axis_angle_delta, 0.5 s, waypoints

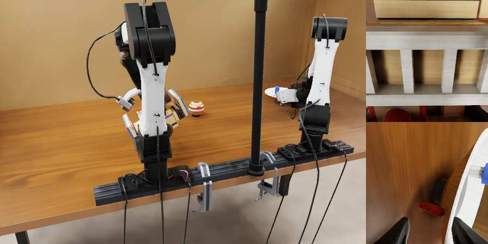R 375 -444 36, 83 -6 -55, 55 -4 83, 38. L 200 183 141, -9 -40 -91, 100 -4 -8, 63. Camera -722 420 517, 87 -30 -40, -33 -95 -1

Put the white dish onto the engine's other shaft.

right position: 0.8 -0.6 0.8; rotation: -0.01 -0.89 -0.45 1.4; gripper: 3.7
left position: 0.0 0.0 0.0; rotation: -0.98 -0.20 0.05 0.1; gripper: 2.3
